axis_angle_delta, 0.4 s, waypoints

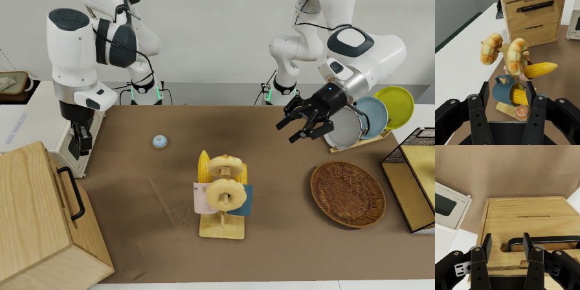R 662 -388 320, 21 -26 -94, 85 52 5, 48. L 669 171 388, 43 -78 -45, -90 -40 -16, 54. Camera 1072 -31 892, -59 3 -81, 2 100 2

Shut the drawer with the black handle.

right position: -2.7 0.3 -0.3; rotation: -0.71 0.65 -0.27 0.9; gripper: 4.8
left position: -1.5 1.0 0.4; rotation: -0.20 0.42 -0.88 1.0; gripper: 5.4
